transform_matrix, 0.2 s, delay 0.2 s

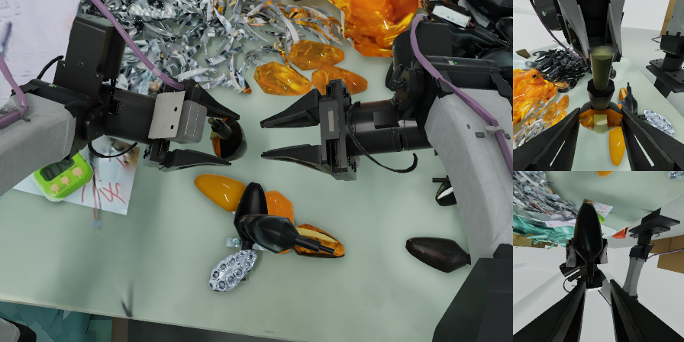R 284 -42 221, -10 91 -39, -97 -18 -16, 31. L 300 14 164, 3 -97 -26, -98 3 -21, 53. Camera 4 -3 839, 36 -4 -93, 13 -99 9
right matrix: 0.218 -0.971 -0.100 0.284 -0.367 -0.177 0.913 -0.042 -0.904 -0.163 -0.395 0.221; gripper: 0.031
left matrix: -0.206 -0.978 0.026 0.300 -0.260 0.029 -0.965 0.014 0.943 -0.205 -0.261 0.164; gripper: 0.053

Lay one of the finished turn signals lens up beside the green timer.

right matrix: 0.434 -0.895 -0.107 0.277 -0.413 -0.303 0.859 -0.051 -0.801 -0.328 -0.501 0.214
left matrix: -0.214 -0.977 0.012 0.269 -0.436 0.084 -0.896 0.065 0.874 -0.197 -0.443 0.173; gripper: 0.013
